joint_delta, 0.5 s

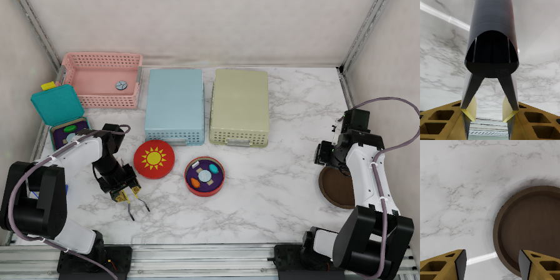R joints -15 71 52 -52 0 -1, 256 -378 127, 32 -9 -94, -27 -96 0, 46. L joints -8 88 48 -61 16 -37, 181 223 52, -22 -26 -94, 50 -86 12, 30. Camera -170 -2 969, 51 -2 -86, -1 -100 1

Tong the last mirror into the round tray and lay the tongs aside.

R500500500500500500499 L502499494473508495501
